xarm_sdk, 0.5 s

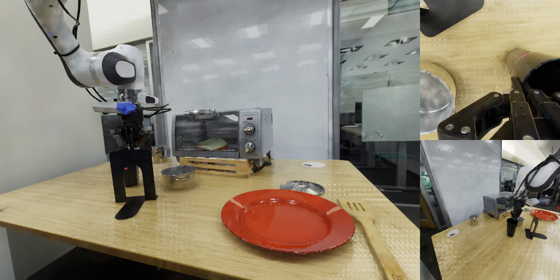R 589 90 120, 0 10 -99, 0 99 10, 5. Camera 79 -474 246, 88 46 -13, 45 -89 -7
arm.set_servo_cartesian([589.0, 90.3, 119.8, 174.0, 0.0, -179.8])
arm.set_gripper_position(49)

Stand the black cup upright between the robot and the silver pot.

arm.set_servo_cartesian([592.1, 90.2, 120.0, 174.1, -0.3, -179.9])
arm.set_gripper_position(0)
